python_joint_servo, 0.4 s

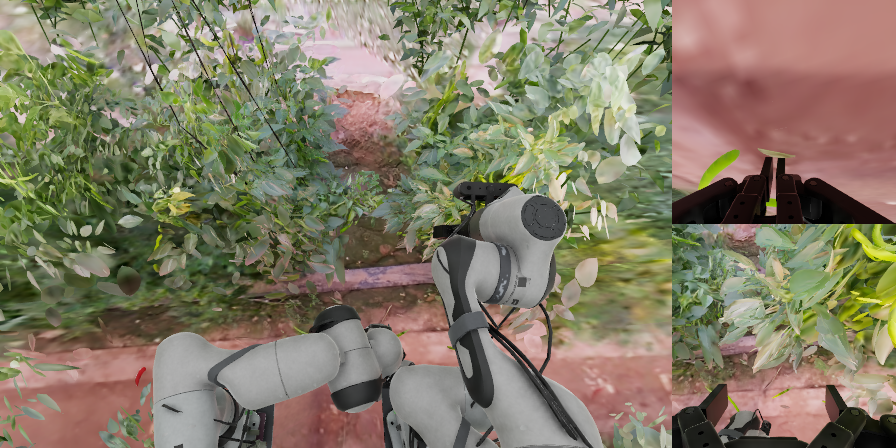R joints -5 -64 -8 -162 -1 125 -8, 344 -318 727, 45 2 -89, -3 -100 -4, 88. L joints -75 83 4 -91 25 135 8, 198 -44 15, 19 64 -74, -96 28 0, 7. Camera -126 -11 1509, 54 -2 -84, -1 -100 2
right.servo_j([-0.082, -1.108, -0.134, -2.826, -0.022, 2.179, -0.143])
right.gripper.move(0.088)
left.servo_j([-1.310, 1.457, 0.077, -1.596, 0.438, 2.362, 0.144])
left.gripper.move(0.007)

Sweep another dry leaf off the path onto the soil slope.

left.servo_j([-1.282, 1.473, 0.060, -1.542, 0.385, 2.314, 0.140])
